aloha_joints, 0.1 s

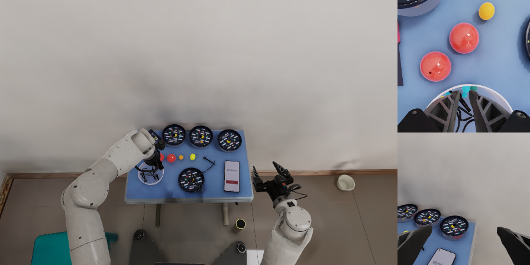R joints -92 -81 123 -128 -5 49 53, 453 -302 245, 93 27 -27, 28 -96 1, 82. L joints -9 -68 46 -59 -90 46 -31, 536 155 44, 5 -17 -98, -73 -67 8, 13. Camera 59 -31 1197, 50 -1 -87, 2 -100 2
[-0.163, -1.189, 0.803, -1.031, -1.575, 0.794, -0.548, 0.16, -1.607, -1.421, 2.154, -2.230, -0.096, 0.847, 0.929, 1.00]

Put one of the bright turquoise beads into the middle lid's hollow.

[-0.172, -1.221, 0.870, -1.019, -1.634, 0.756, -0.548, 0.14, -1.607, -1.421, 2.154, -2.230, -0.096, 0.847, 0.929, 1.00]
